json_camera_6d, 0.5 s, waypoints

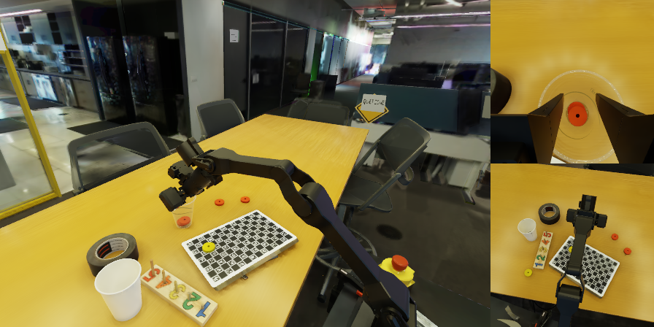R -214 114 779, -59 50 64, 54 -34 77, 41. Camera 542, 3 -91 -42
{"arm": {"position": [-0.214, 0.114, 0.779], "rotation": [-0.597, -0.800, 0.069, 0.543, -0.339, 0.768], "gripper": 0.041}}

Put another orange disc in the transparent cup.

{"arm": {"position": [-0.189, 0.091, 0.765], "rotation": [-0.600, -0.796, 0.082, 0.555, -0.340, 0.759], "gripper": 0.053}}
